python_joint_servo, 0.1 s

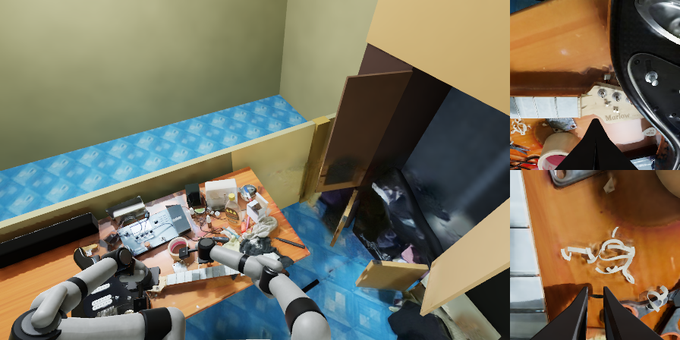R joints -43 -15 -66 -61 -25 51 -67, 443 164 27, -4 12 -99, 99 15 -2, 13. L joints -6 127 -11 -136 -42 -46 -25, 292 337 152, 1 0 -100, -14 99 -1, 0. Camera -72 -32 1179, 68 -3 -73, -3 -100 1
right.servo_j([-0.745, -0.258, -1.157, -1.060, -0.442, 0.893, -1.172])
right.gripper.move(0.013)
left.servo_j([-0.106, 2.208, -0.197, -2.376, -0.725, -0.796, -0.437])
left.gripper.move(0.000)

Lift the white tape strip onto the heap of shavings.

right.servo_j([-0.732, -0.269, -1.150, -1.044, -0.453, 0.875, -1.151])
right.gripper.move(0.008)
left.servo_j([-0.106, 2.207, -0.197, -2.375, -0.725, -0.798, -0.438])
